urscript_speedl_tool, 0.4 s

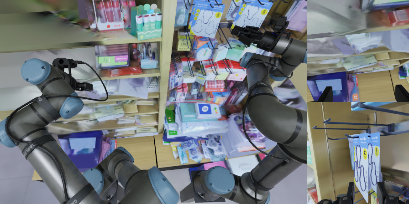R 375 457 703, -83 -2 55, 55 7 83, 35. L -347 619 485, 0 87 49, 100 0 0, 88. Camera 1615, 0 83 55, 100 1 0

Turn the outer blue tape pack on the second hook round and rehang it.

speedl(in_tool([-0.019, -0.001, 0.081, 0.00, 0.00, 0.00]), a=5) # right
rq_move(152) # right
speedl(in_tool([0.000, 0.000, 0.000, 0.00, 0.00, 0.00]), a=5) # left
rq_move(0) # left
